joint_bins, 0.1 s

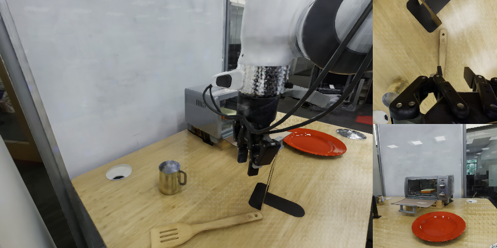R joints 8 2 19 -128 -1 131 -35, 469 246 191, 0 0 -100, -88 47 0, 45. Camera 299 564 444, 70 -58 -41, -64 -77 -1

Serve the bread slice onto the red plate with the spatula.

128 128 128 128 128 128 128 129
